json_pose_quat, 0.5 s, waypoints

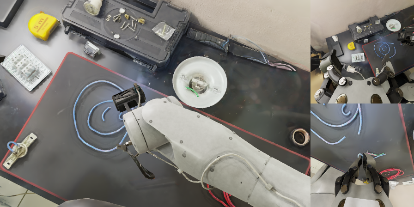R 339 81 63, 3 5 -100, 78 -63 -1, 3. L 355 449 288, 76 -31 -57, -38 -92 -1, 121. Camera 197 6 955, 25 12 -96, 43 -90 0
{"right": {"position": [0.339, 0.081, 0.063], "rotation": [0.019, -0.902, -0.430, -0.024], "gripper": 0.003}, "left": {"position": [0.355, 0.449, 0.288], "rotation": [0.088, 0.868, -0.175, 0.457], "gripper": 0.121}}

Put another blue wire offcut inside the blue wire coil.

{"right": {"position": [0.359, 0.189, 0.062], "rotation": [0.009, -0.702, -0.707, -0.081], "gripper": 0.000}}
